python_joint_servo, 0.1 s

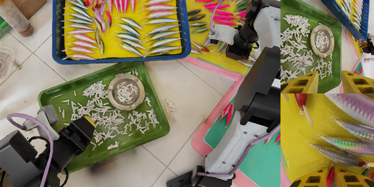R joints -40 127 97 -60 0 -85, 320 -424 12, 0 0 -100, 70 -71 0, 10. L joints 13 63 42 -40 47 -15, 261 83 157, 49 -64 -59, 2 -67 74, 29. Camera 144 -16 768, 21 -9 -97, -39 -92 0
right.servo_j([-0.700, 2.222, 1.688, -1.039, 0.005, -1.480])
right.gripper.move(0.010)
left.servo_j([0.222, 1.091, 0.741, -0.704, 0.820, -0.260])
left.gripper.move(0.029)

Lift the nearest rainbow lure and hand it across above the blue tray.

right.servo_j([-0.708, 2.211, 1.772, -1.168, -0.015, -1.445])
right.gripper.move(0.000)
